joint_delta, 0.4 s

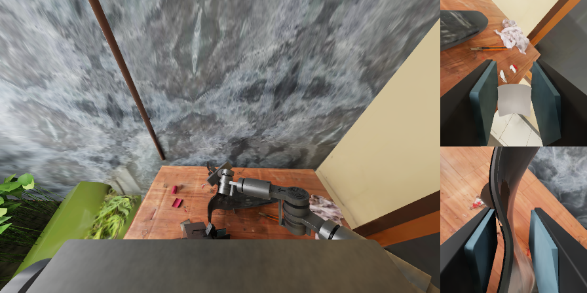R joints 152 -115 -10 34 39 -46 -143, 549 37 194, 56 25 -79, 65 -72 23, 23. L joints -71 -82 166 -124 10 43 -30, 207 -17 258, 25 -89 -37, -70 -43 57, 24. Torso joints 344. Base. Camera 69 1 843, 76 0 -65, 0 -100 0

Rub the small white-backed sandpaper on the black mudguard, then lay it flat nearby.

R511514485547496478528524 L417373498571411707682476 B500500500
